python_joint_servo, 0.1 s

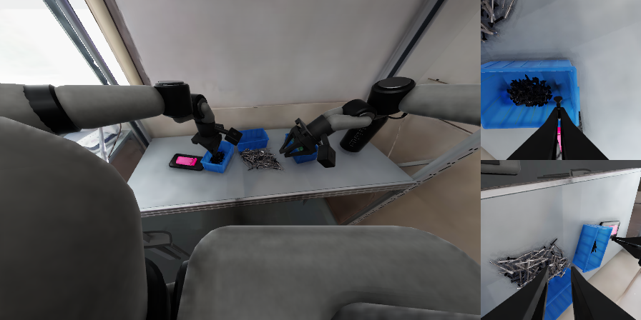R joints -68 74 -64 -119 -24 -53 -31, 372 -79 145, 0 64 -77, 0 77 64, 23. L joints -69 70 -65 -130 -3 30 -76, 425 158 96, 3 -5 -100, -94 33 -4, 2. Torso joints 529. Base. Camera 65 61 430, 69 0 -72, 0 -100 0
right.servo_j([-1.191, 1.297, -1.112, -2.081, -0.416, -0.930, -0.533])
right.gripper.move(0.023)
left.servo_j([-1.209, 1.216, -1.130, -2.268, -0.052, 0.524, -1.325])
left.gripper.move(0.002)
torso.move(0.529)
base.move(0.000, 0.000, 0.000)

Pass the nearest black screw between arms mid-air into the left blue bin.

right.gripper.move(0.024)
left.servo_j([-1.233, 1.145, -1.181, -2.214, -0.095, 0.571, -1.351])
left.gripper.move(0.000)
base.move(0.000, 0.000, -0.001)
